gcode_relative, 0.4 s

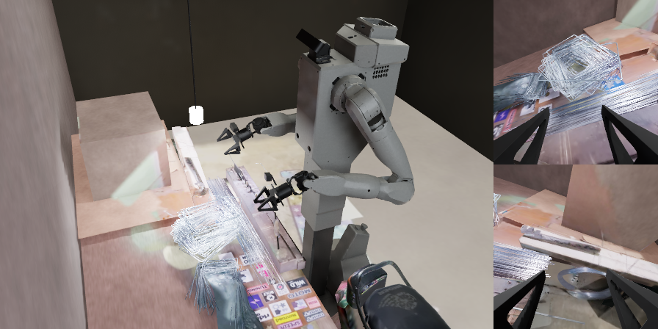R 443 -249 140, 93 0 -37, 11 -96 27, 89. L 442 230 141, 92 -6 -39, -18 -95 -27, 75. Camera 976 1558 1318, -28 -78 -56, -94 34 0

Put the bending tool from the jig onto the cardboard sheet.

T2 G91 G1 X-7.1 Y17.6 Z-6.2 A3.1 B6.0 C-13.9 S49.7
